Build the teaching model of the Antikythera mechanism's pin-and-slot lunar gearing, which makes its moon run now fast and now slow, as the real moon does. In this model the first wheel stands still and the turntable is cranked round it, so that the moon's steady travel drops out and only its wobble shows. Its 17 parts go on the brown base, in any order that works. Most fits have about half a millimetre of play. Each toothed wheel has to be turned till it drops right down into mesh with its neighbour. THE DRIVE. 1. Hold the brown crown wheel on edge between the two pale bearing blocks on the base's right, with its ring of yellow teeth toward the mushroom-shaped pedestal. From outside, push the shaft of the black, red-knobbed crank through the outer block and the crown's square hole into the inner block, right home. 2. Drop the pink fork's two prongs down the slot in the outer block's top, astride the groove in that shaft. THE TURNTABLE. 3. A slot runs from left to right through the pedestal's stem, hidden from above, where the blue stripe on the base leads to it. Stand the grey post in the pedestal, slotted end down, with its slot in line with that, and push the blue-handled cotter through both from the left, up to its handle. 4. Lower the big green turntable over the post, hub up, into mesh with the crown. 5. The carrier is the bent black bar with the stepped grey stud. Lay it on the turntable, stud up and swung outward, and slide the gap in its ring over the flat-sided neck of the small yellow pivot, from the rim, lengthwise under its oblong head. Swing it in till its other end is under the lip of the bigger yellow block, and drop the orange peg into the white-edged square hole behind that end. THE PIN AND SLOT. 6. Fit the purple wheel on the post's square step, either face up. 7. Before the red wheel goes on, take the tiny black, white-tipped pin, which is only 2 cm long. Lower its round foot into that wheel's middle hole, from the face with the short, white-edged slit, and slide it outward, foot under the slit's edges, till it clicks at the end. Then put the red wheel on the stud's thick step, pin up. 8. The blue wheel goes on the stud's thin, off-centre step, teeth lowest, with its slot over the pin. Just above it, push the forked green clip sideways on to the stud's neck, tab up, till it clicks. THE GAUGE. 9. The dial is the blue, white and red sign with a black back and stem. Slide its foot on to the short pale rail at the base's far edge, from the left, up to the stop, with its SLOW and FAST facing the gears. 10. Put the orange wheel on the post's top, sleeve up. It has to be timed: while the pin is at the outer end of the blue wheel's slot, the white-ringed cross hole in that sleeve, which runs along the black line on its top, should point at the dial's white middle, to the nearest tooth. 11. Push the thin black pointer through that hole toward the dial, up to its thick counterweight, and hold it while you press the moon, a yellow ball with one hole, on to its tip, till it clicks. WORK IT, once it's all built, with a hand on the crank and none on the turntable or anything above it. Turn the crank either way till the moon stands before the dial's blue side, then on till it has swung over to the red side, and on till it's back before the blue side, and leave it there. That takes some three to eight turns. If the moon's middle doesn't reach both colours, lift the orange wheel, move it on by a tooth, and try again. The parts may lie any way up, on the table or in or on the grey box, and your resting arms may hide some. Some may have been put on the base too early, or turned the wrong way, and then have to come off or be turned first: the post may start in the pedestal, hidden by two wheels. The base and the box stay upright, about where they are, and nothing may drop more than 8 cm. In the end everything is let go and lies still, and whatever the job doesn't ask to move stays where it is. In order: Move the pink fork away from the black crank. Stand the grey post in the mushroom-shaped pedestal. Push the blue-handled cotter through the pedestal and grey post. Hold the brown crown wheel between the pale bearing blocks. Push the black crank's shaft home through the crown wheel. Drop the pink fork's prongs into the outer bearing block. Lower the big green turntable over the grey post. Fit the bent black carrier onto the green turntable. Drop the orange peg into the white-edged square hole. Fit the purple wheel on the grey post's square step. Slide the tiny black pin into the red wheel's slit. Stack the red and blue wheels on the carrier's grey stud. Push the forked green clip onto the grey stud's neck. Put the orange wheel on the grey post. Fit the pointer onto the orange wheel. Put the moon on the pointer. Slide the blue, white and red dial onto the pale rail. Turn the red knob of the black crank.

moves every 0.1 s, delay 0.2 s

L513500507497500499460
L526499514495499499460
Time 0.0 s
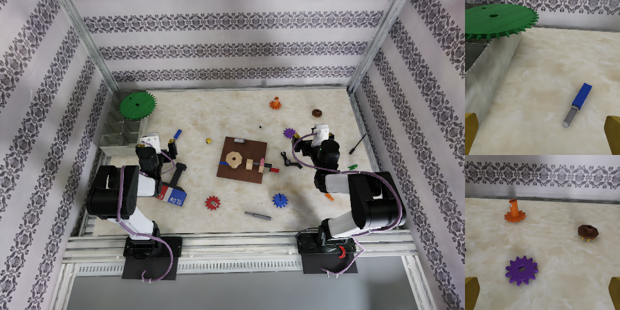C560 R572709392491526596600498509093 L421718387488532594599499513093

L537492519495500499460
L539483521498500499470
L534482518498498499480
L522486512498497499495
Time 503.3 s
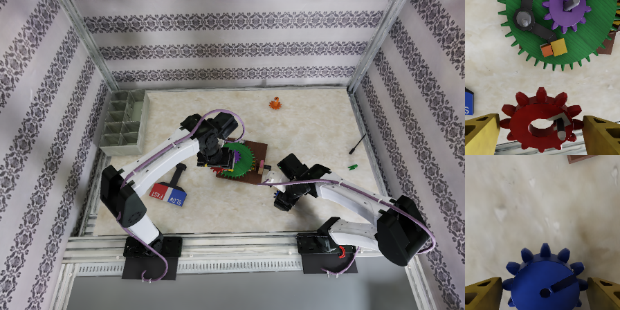C560 R542728334475596513546500589060 L486694349512598512599488492060

R474475517501493515490 L501506508495480500490
R473471521502493517490 L502506510495480500490
R475475518502493515490 L502507510496483500490
R475476521503493516490 L502508509496483500490
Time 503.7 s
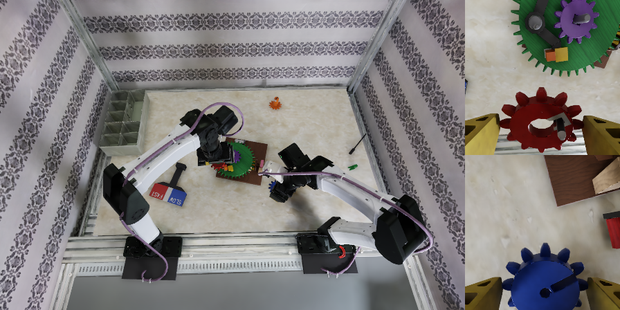C560 R535719340463592514544504590060 L485692350512599512599487510060

R473476525505492517490 L503508510495482500490
R470472533507492519490 L503508511495480500490
R474476527507492516490 L503509510496484500490
R474479530510491518490 L502511509495482501490
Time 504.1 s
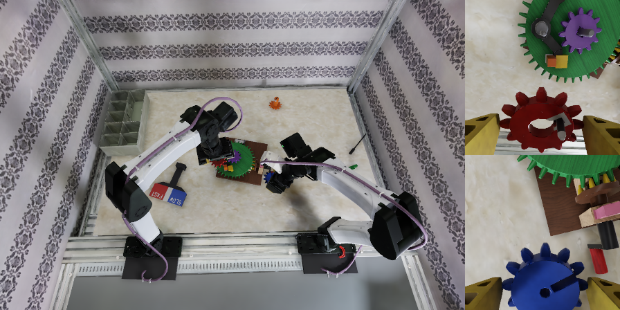C560 R529712348450585515541507591060 L485691353511599512596486526060

R473482534511490520490 L503512510495480501490
R475484535511491519490 L503512512495480501490
R476485538513490520490 L502515513494477501490
R477486539516490520490 L501516514494474501490
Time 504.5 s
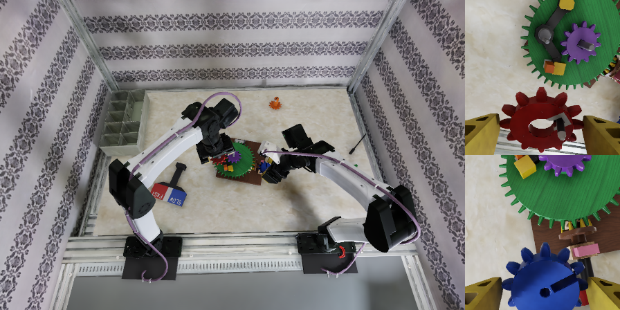C560 R525710355439578517536507593060 L486692355510599511590486541060

R481489536515491518490 L501518515493472502490
R485491530513492515490 L501520515493470502490
R488492519510493512490 L501521515493470502490
R490493511507494509490 L500522515492469503490
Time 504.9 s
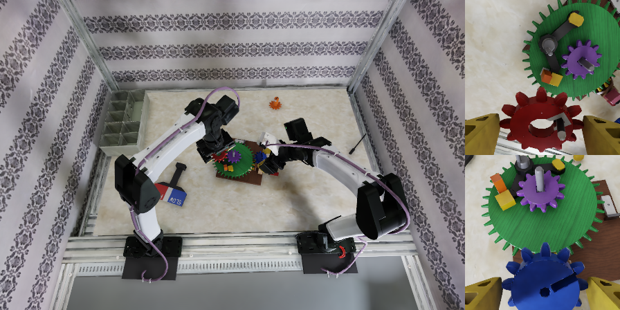C560 R522709364431569521533504594060 L486693358508599509580488559060

R491495506505494507490 L500523515493469503490
R493497504504495505490 L499524514493469503490
R494498503503495505490 L498525512492469504490
R494498504503496505490 L498524513493470504490
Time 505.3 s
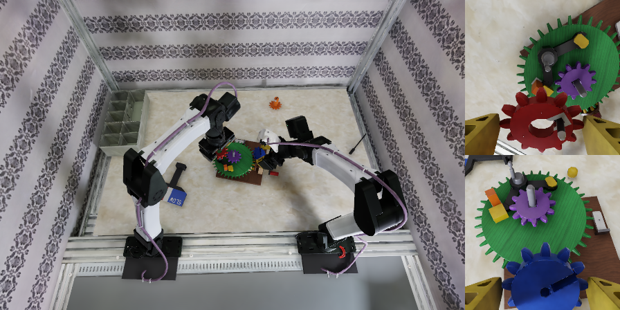C560 R521707366427565522530502595060 L486697362505600506559492580060

R495499503503497504490 L500523514494474503490
R497499502502498503490 L500523512495478503490
L500519509496484503490
R500503498 L499520505496489503490
